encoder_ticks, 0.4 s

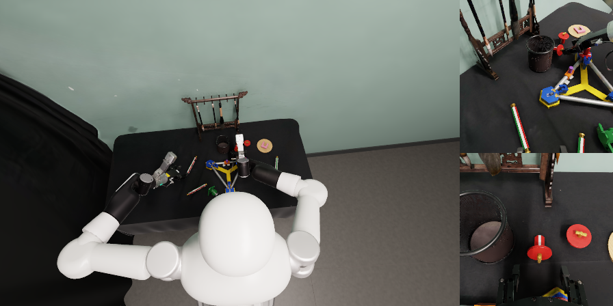R joints 67 24 -91 -78 105 12 -54, 592 -60 60, 71 4 -70, 4 -100 -1, 57. L joints -88 81 108 -106 -69 22 -19, 449 260 152, 50 -50 -70, -71 -70 0, 52. Camera 0 -2 1267, 44 0 -90, -5 -100 -2
2807,2316,1012,1157,3246,2180,1428,57,1049,2970,3277,839,1267,2298,1828,52

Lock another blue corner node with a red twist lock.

2802,2288,1006,1221,3236,2180,1464,58,1049,2970,3278,839,1267,2298,1828,52
